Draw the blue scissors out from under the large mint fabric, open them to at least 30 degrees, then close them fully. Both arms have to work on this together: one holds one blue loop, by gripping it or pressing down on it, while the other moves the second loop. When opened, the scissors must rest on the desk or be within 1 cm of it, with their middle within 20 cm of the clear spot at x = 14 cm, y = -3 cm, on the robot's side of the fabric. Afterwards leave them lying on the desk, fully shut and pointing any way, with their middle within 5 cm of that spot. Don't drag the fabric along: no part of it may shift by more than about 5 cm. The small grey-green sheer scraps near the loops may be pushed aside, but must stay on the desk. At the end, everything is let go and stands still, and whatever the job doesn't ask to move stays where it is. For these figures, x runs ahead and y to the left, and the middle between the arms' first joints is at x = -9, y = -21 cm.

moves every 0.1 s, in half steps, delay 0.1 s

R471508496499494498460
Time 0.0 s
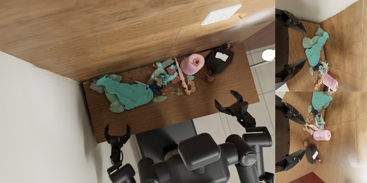C587 R630826270459558570587501550108e658783139 L472831224501560580600498500109e517790103

R443516492496490497460
R425520488495486498460e552482524
R447512492497490499460e555472522
R447516488496490497460
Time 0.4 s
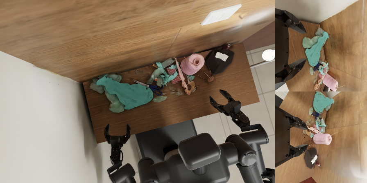C587 R621829269456560567584500555066e663783142 L472831224501560580600498500109e517790103

R438520488496488495460
R423518488496486497467e543512548
R449510496499490498481e536504538
R447512492497488499491
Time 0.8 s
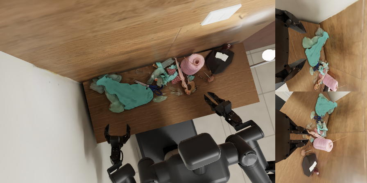C587 R610833267454563562580499560020e671783149 L472831224501560580600498500109e517790103

R438518492496488497500
R423518493496486497500
R447508497499490498500
R447506497500490500500e514524551
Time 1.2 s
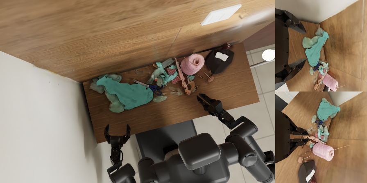C587 R598837265451566557575499566015e674789159 L472831224501560580600498500109e517790103

R439518494498490496500e511536568
R427522491496486497500
R446510495497490499500
R448510499499490498500
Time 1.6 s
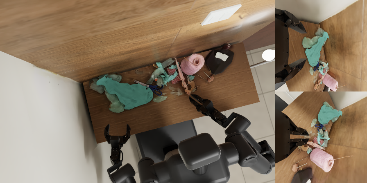C587 R587841264449568552571499571015e675796171 L472831224501560580600498500109e517790103

R438518497499488498500
R427522496496486497500
R453512499497492499500
R448508503500492500500e482526555
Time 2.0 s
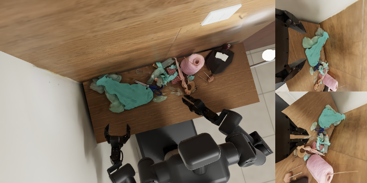C587 R576845263447571547565499576015e670805182 L472831224501560580600498500109e517790103

R439522498498488496500e475530568
R430526498496486497500
R453514500497492499500
R453516503499492498500
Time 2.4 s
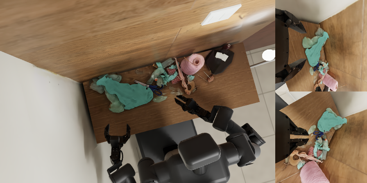C587 R565850262445573541560499580015e664811193 L472831224501560580600498500109e517790103

R441526502498490496500e466520559
R435528498496488497500e464518562
R455518504499490498500
R465516506499492498500
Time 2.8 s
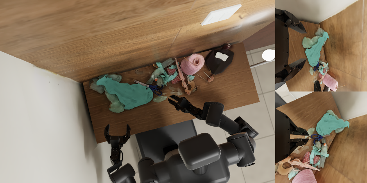C587 R554855262444575536554499584015e658814202 L472831224501560580600498500109e517790103

R468520507499494498500
R470520506499494498500
R475516503
R479512503497496499500
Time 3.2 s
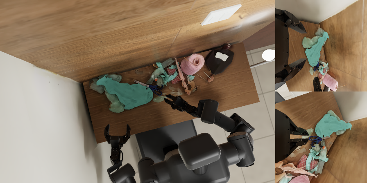C587 R548859263444576533550499587015e654815208 L472831224501560580600498500109e517790103

R483510502e498496528
R487506504e502494528
R494508505502496499500
R492506502
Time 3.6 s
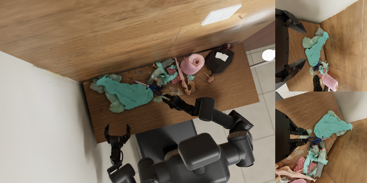C587 R545861263443576531548500588015e653815212 L472831224501560580600498500109e517790103

R495508503
R492506502499498498500
R491506500
R494500501
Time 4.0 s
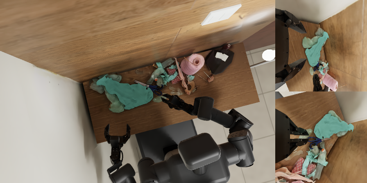C587 R544862264444577530547500588015e652815213 L472831224501560580600498500109e517790103

hold
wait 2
R478512509
R462522514
R461524510
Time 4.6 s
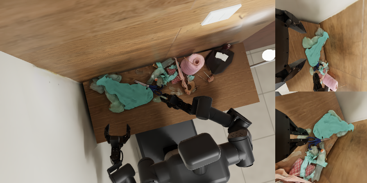C587 R542864265444577530547500588015e650815215 L472831224501560580600498500109e517790103

R469520509
R475514508
R485514505
R491516504
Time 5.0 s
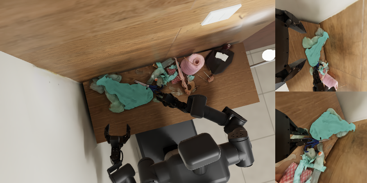C587 R536868267444577530547500588015e645817217 L472831224501560580600498500109e517790103

R495516503
R496512502
R496510500
R496510500
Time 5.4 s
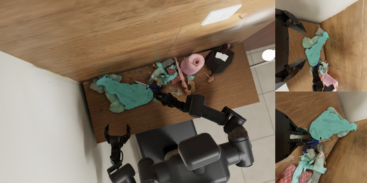C587 R535870267444577530547500588015e644817217 L472831224501560580600498500109e517790103

R496508500
R498508501
R500508500
R500506500500500500485
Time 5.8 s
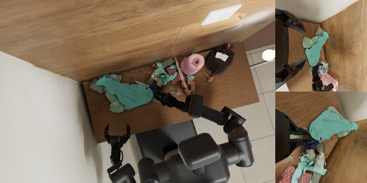C587 R534872268444577530547500588015e644817217 L472831224501560580600498500109e517790103

R502504499500500500485
R502504499500500500492
R502504499500500500493
R504504498499500498493
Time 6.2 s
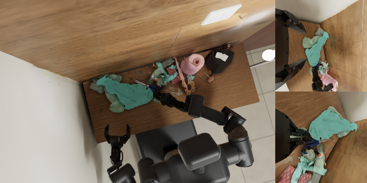C587 R534872268443576530547500588007e644817217 L472831224501560580600498500109e517790103

R504504498499500498493
R502504499
hold
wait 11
R513494494 L504512505500502500460
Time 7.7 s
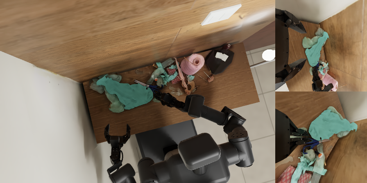C587 R534872268443577530547500588007e645817217 L472831224501560580600498500109e516789103

R523486489 L507522510498506501460
R543482479 L512528510497506499460e456478488
R555480476 L512524510498506501460e450472484
R544486481 L512522501496506500460
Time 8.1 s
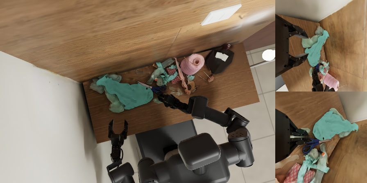C587 R541871264444577530547500588007e650815215 L474834226503560580600499497066e512788102

R544486481 L511518504497506499460
R553480476 L512520507498504501470
R561482475 L512520507498504501484e463480493
R542472468501484502493 L518522509499506498493e455478495
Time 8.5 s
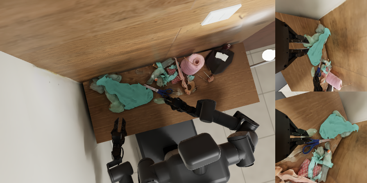C587 R551869259444577530547500588007e661811211 L476838227505561579600499494022e507786101

R527462460501468502493 L521530507496510500500
R504462458503464501493 L527532509496510500500
R483468455503462501493 L528528513498510501500
R464474453502462504493 L533528513498510501500
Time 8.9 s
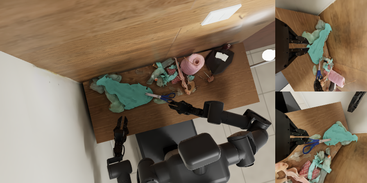C587 R556864249439578516527501596007e671802215 L480843229510563577599499488018e499784101

R456480459504462503493 L536530514498510501500
R449486458503462501493 L540530514497510499500
R444490463503462501493 L542530513496512500500
R441496466502462504493 L547530515496512502500e464508518
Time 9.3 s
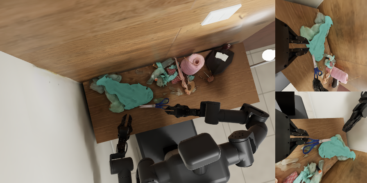C587 R547862238437578497496501600007e667800226 L489850232516565575598500479018e494786104

R440500469502462504493 L552530515496512502500
R441508471502460504493 L560530513496516500500
R440510473502460504493 L562530514496516500500
R454524483503464501493e447506537 L562530514496516502500
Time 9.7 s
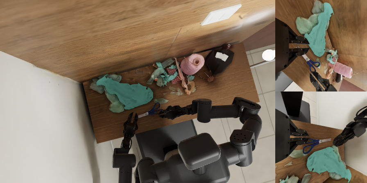C587 R537864232439577481472502596007e659801235 L498855234521567571596500471018e488788108

R463528487503470501493e455506526 L559526511496514502500
R473524491501478502493 L546520509496512502500
R483512497501488502493 L539514508498510501500
R492506502 L532510507498508501500
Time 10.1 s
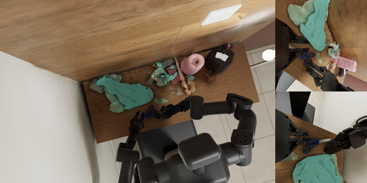C587 R532870229444577470455501589007e651801240 L509860236527569568593500462018e484792113

R493500499 L527510505498506501500
R495498498 L521508506
R494498496 L517508503498504501500
R494498496 L512506503
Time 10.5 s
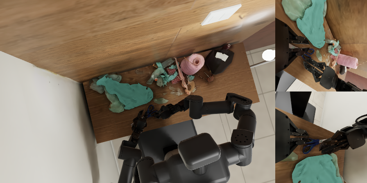C587 R531871229444577470454501589007e651801241 L514862237529569566591500459018e482794116

R493498499 L508504503
R493496499 L509504500498502501500
R494496496 L509506500
R494496496 L509502505500504500500
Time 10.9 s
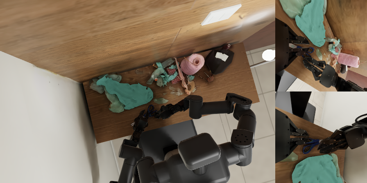C587 R531872229444577470454501589007e650802241 L516863237530570565591500458018e482795117

R494496496 L508502503
R494496496 L503502501
R496496497
R497496499
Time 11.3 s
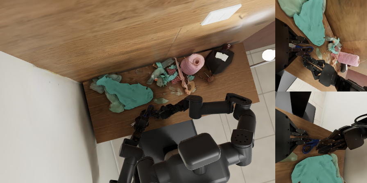C587 R531872229444577470454501589007e650802241 L518863237531570564590500456018e481796118

R497498499
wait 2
L512514516
L523524529500502500500
L525522532
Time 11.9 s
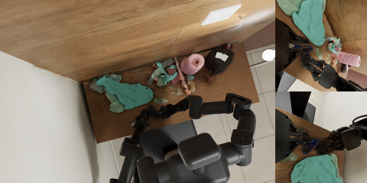C587 R531872229444577470454501589007e650802241 L519865239531570564590500456018e481798120

L518516527500502500500
L514512520
L509512514
L504514509
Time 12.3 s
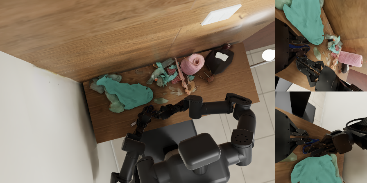C587 R531872229444577470453500589007e650802241 L522868244532571563589500455018e482803126

L503514505
L503512505
L503510505
L503508505
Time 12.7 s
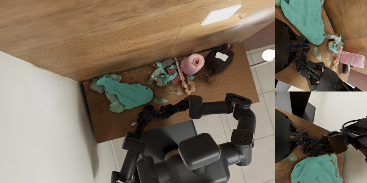C587 R531872229444577470454500589007e650802241 L523871245532571563589500455018e482804127

L502504504
L501506502
L501508502
L501506502500500500483
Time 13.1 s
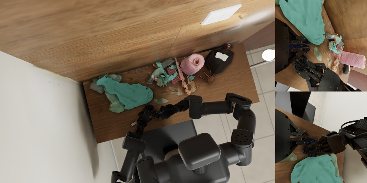C587 R531872229444577470454500589007e650802241 L523872245532570563589500454018e482805128

L500502500500500500483
L500500500500500500490
L502500499500500500490
L502500499500500500490
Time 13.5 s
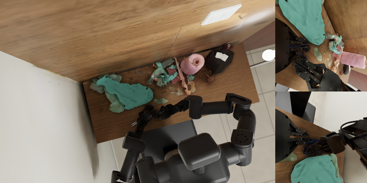C587 R531872229444577470454500589007e651802240 L523873245532570563589500455011e482805128

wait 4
R501498488500514500493
R504498476500530500493
R505498469500536500493
R504498467498536501493
R501498479498520501493
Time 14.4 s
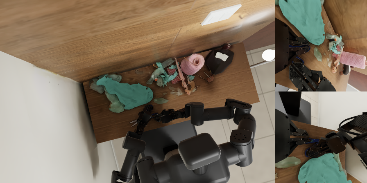C587 R531872225439577483473500596007e653806232 L523873246532570564589501455011e482805128

R499498480498518501493
R498498481501522502493
R497498479500522500493
R498498487500512500493
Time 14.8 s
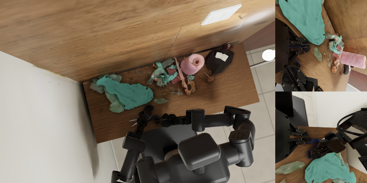C587 R531872221437577492488500599007e653811223 L523873245532570563589501455011e482805128

R497498490498510501493
R497498490500512500493
R497498488500512500493
R497498490500510500493
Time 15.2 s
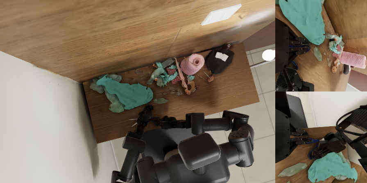C587 R531872219437577497496500600007e653814216 L523873245532570563589500454011e482805128

R496500491501512502493
R495500489501512502493
R498498492498506501493
hold
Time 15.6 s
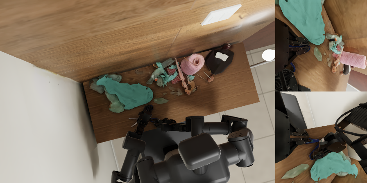C587 R531872217436577503504500600007e652816211 L523873245532571563589501455011e482805128

hold
hold
hold
R502500513500484500493
R503500525500470500493
